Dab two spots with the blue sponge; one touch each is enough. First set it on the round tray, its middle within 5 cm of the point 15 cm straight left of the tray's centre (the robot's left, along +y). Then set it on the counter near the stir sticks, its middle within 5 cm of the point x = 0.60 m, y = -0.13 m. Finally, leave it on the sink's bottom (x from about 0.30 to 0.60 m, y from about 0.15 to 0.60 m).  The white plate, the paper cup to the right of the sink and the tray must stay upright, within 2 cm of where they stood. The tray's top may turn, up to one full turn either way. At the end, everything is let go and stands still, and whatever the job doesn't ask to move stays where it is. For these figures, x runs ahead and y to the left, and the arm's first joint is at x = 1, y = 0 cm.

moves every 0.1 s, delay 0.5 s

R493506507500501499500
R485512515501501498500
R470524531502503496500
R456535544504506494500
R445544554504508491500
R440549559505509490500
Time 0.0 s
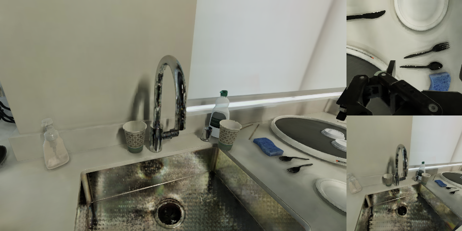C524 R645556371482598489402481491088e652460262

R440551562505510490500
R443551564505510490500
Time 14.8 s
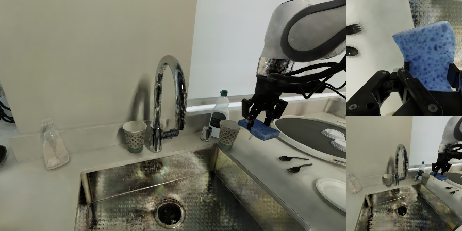C524 R569565368502600500401501487052e637460279

R470596482
R476600488
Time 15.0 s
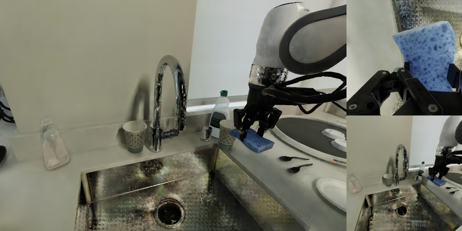C524 R560570359502600501401502483052e636460278

R479602492
R483598496
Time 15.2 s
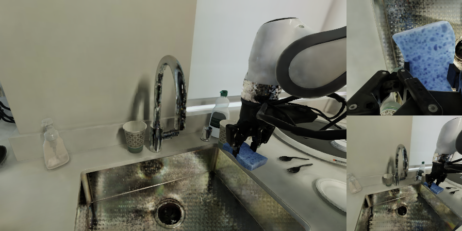C524 R553582350501600501402501480052e632461281

R486595500
R487581504
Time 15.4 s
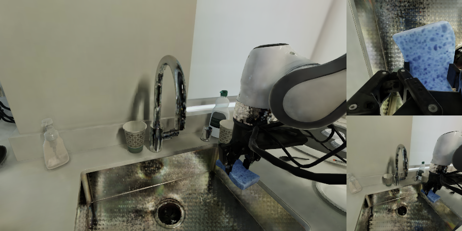C524 R549596346501600501402501479052e626463287

R487569507
R486552509
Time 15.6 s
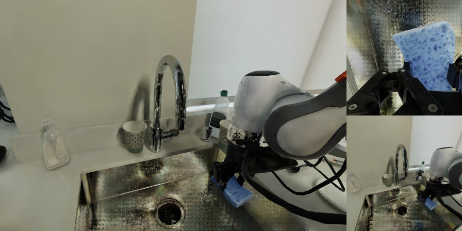C524 R548606344500600501402501478052e621465292

R487538510
R488527510
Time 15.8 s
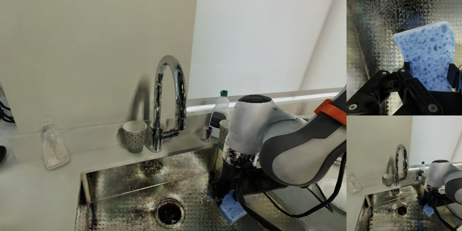C524 R547620342500600501402500478052e614470300

R489520509
R490516508
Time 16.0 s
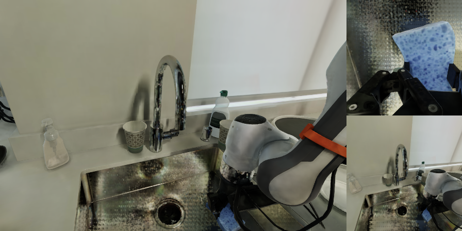C524 R547632342500600500402500478052e608476306

R491514508
R492511508
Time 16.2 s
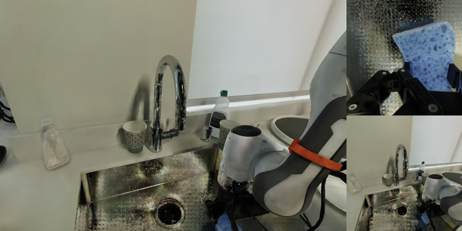C524 R547640342500600499402500478052e603481310

R493509508
R493508507
